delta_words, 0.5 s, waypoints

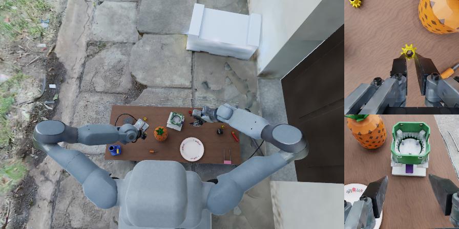R 117 1183 352, -56 82 12, 22 0 98, 54. L -191 1260 272, 15 97 19, 78 -1 -62, 12. Camera 1529, 0 95 31, 100 0 0

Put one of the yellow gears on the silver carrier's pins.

R right 3 up 6 near 1 tipaway 0 open 1 L right 23 up 91 away 66 tipaway 1 cw 1 close 12
